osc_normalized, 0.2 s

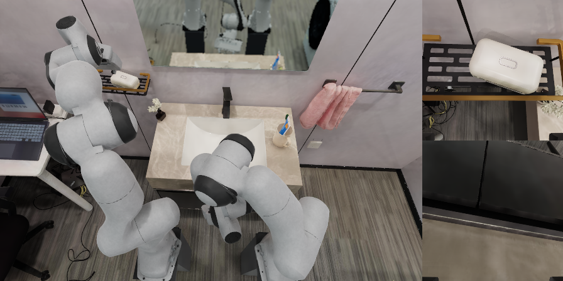R 231 -1 -65, 74 20 -64, -28 96 -3, 73. L 643 548 387, 23 0 -97, 0 -100 0, 78. Camera -148 15 1136, 52 4 -85, 6 -100 -1

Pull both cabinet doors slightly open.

[0.059, -0.025, -0.190, 0.039, -0.242, -0.148, -0.89, 0.000, 0.000, 0.000, 0.000, 0.000, 0.000, -1.00]
